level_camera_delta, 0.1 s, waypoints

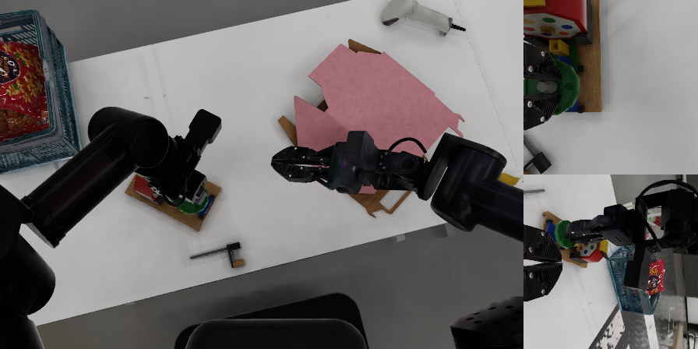R 36 954 266, -89 42 19, 21 0 98, 0. L -150 1081 234, 1 100 0, 88 -1 -48, 15. Camera 1170, 0 97 25, 100 0 0

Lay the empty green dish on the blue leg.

R500500500500500500500 L497508503501499500485
